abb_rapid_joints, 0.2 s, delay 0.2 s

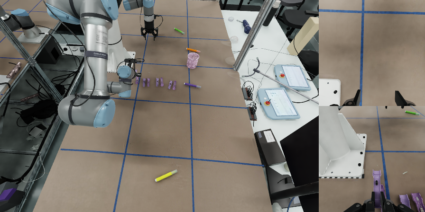R joints 6 -95 105 -14 94 -1, 169 -203 56, 1 66 -76, 100 -2 0, 16. L joints -17 -115 -121 -79 -101 -168, 256 153 130, 0 0 -100, 100 -2 0, 71. Camera 419 -1125 1005, -3 56 -83, 100 7 1
T_ROB_R: MoveAbsJ [5.6,-95.0,104.8,-14.2,94.4,-0.6], vmax, fine, tool0;
T_ROB_R: g_MoveTo 15.6;
T_ROB_L: MoveAbsJ [-17.0,-114.9,-121.4,-78.7,-101.3,-167.8], vmax, fine, tool0;
T_ROB_L: g_MoveTo 70.8;

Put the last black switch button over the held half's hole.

T_ROB_R: MoveAbsJ [2.6,-98.1,102.5,-8.6,91.4,-0.3], vmax, fine, tool0;
T_ROB_R: g_MoveTo 0.0;
T_ROB_L: MoveAbsJ [-18.1,-107.9,-124.9,-82.0,-102.1,-167.0], vmax, fine, tool0;
T_ROB_L: g_MoveTo 87.3;
